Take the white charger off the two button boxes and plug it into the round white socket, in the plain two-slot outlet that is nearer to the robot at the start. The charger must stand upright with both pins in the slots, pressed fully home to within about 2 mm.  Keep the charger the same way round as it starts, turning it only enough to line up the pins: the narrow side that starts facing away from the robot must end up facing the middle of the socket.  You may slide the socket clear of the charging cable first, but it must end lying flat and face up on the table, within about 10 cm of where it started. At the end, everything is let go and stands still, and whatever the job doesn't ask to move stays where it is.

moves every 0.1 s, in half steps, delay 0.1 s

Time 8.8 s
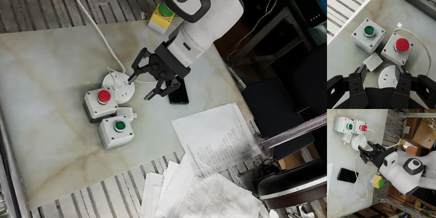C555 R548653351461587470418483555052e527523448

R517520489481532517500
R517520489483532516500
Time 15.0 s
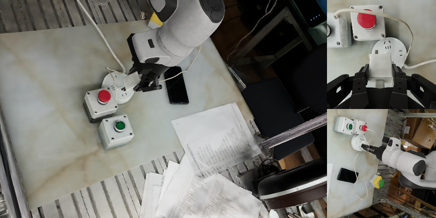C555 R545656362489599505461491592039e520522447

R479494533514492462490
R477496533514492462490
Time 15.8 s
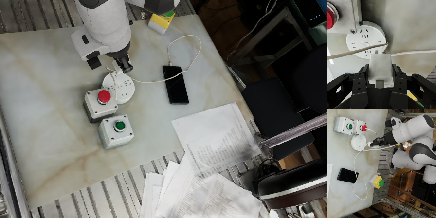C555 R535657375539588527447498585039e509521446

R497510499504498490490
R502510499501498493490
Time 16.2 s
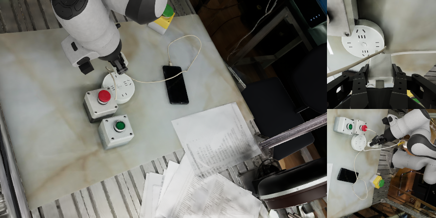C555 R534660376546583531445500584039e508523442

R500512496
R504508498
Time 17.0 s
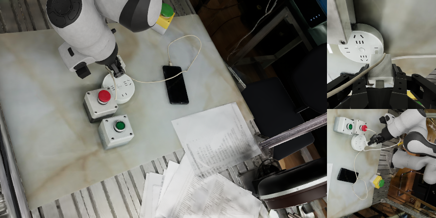C555 R533663375547583531445500583039e508525439

hold
R501502497
R499506498502498504490
R497508499
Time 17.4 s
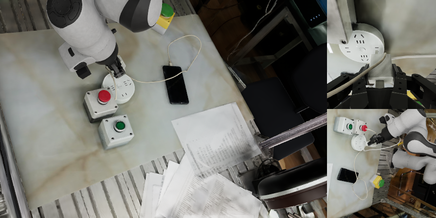C555 R533663375547583531445500583039e508525439

R497508499
R497506499
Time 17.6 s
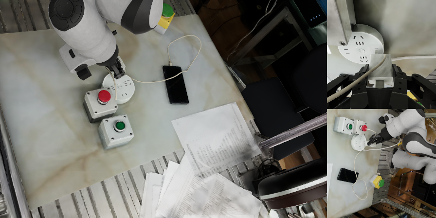C555 R533664375546583532444499583039e508526438

R497508499
R499510498
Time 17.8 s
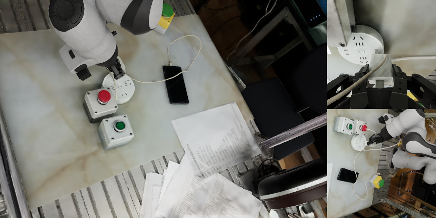C555 R533665375545583532444498583039e508526438

R499510498
R500512500
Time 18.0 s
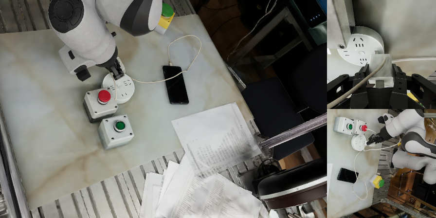C555 R533665375545583532444498583039e508526437

R500512500
R500514500
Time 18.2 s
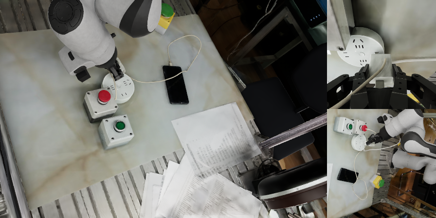C555 R533667375545583532444498583039e508527437

R500514500
R499514498
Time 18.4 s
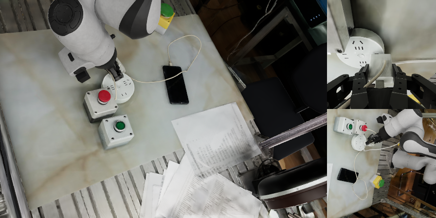C555 R533667375545583532444498583039e508527436

R499516498
R499514498
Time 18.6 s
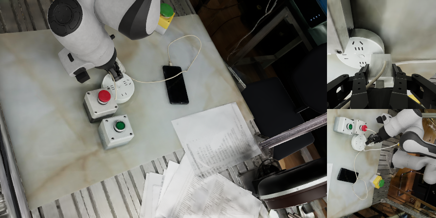C555 R533668375546583532444498583039e508527436

R502510499
R502506499
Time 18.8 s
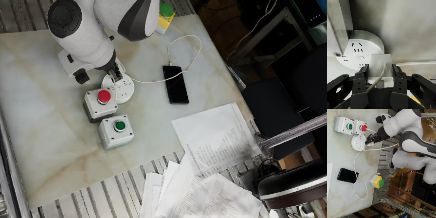C555 R533669375546583532444498583039e508528435

R502506499
R502506499
R502506499
R502506499
R502506499
R502506499
R502506499
R502506499
R502506499
R502506499
R502506499498502501525
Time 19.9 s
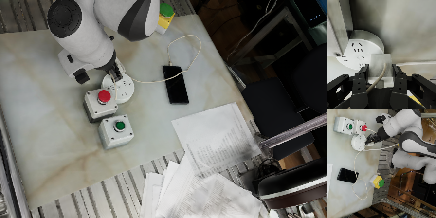C555 R533669375546583532444498583039e509528435

R502504499498502501525
R500502500498500501525
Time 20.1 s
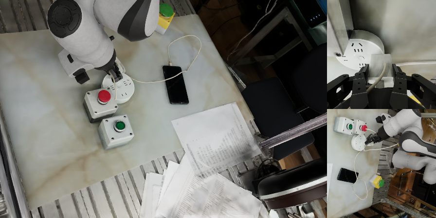C555 R533669375546583532445499583042e509528435

R501496502500500500518
R497480499500500500509
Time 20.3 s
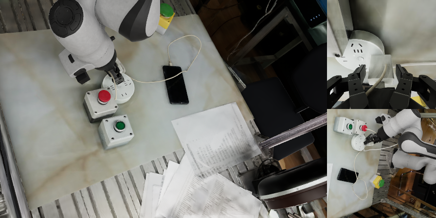C555 R534670375545583532444499583059e509528435

R497468499
R496442502500500500521
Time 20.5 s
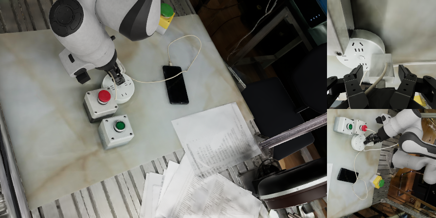C555 R534668375546583531444499583064e509527436

R497426503500500500521
R497420503500500500517
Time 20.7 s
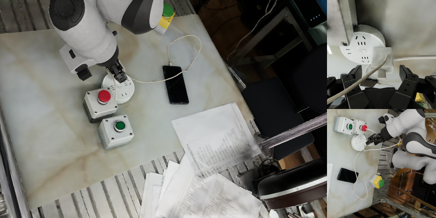C555 R534662375546583531444500583072e508525440

R497426503503500501509
R495450504
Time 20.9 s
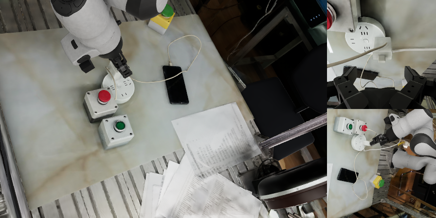C555 R534654375546583531444500583085e507522445

R494466502
R496486502
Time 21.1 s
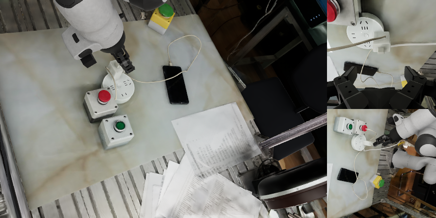C555 R534649375546583532444499583085e507520448

R497494503
R496498502
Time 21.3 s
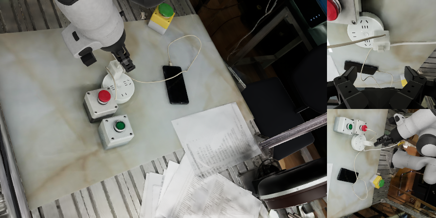C555 R534648375546583532444499583085e507520448

hold
hold
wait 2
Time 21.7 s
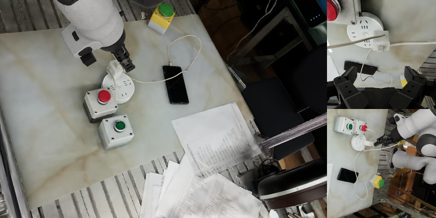C555 R533648375546583532444499583085e507520449

hold
hold
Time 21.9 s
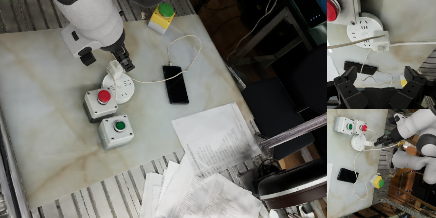C555 R533648375546583532444499583085e507520449

hold
hold
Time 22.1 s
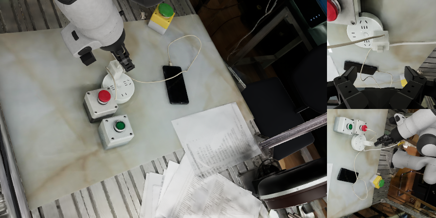C555 R533648375546583532444499583085e507520449

hold
hold
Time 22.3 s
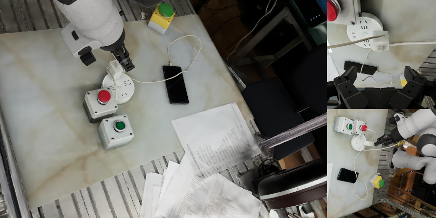C555 R533648375546583532444499583085e507520449

hold
hold
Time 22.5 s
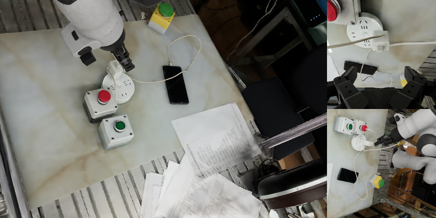C555 R533648375546583532444499583085e507520449

hold
hold
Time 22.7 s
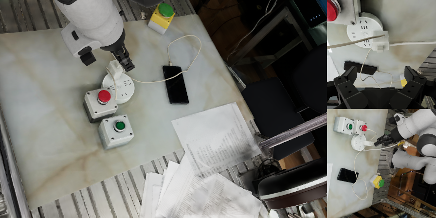C555 R533648375546583532444499583085e507520449

hold
hold
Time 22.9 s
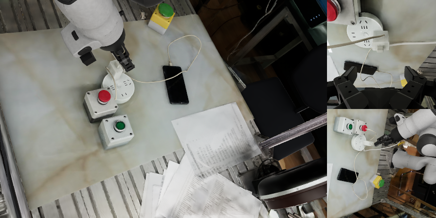C555 R533648375546583532444499583085e507520449

hold
hold
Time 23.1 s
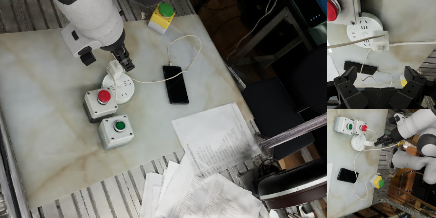C555 R533648375546583532444499583085e507520449

done
